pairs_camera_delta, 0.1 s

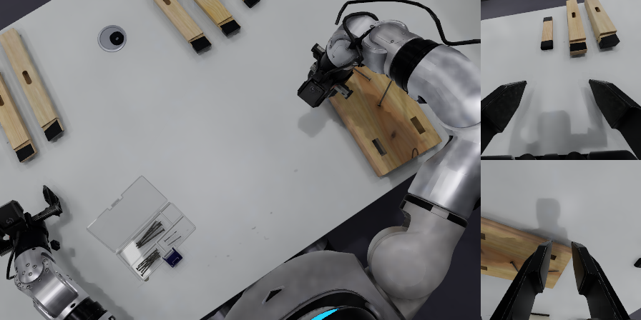R 141 -128 734, -10 23 97, -76 -64 8, 25. L -393 76 739, -48 -59 65, 85 -48 19, 85. Camera 773, 0 -18 -98

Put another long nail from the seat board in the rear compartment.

R: position x=+40 y=-9 z=+4 rotation rx=+0.4 ry=+1.9 rz=-1.0 grip=+1 | L: position x=+0 y=+0 z=+0 rotation rx=+0.1 ry=+0.0 rz=+0.0
